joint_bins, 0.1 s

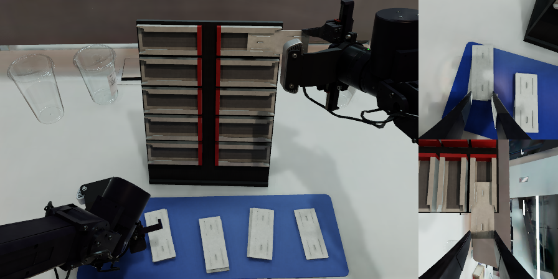R joints 10 107 93 -3 -17 -87, 563 -154 290, 84 46 -30, 34 -1 94, 38. L joints -29 101 54 -20 -21 -40, 353 183 19, 47 14 -87, 29 -96 0, 38. Camera 8 10 708, 64 0 -77, -1 -100 -1

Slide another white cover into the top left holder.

130 129 130 128 130 129 79 128 126 129 126 127 129 80
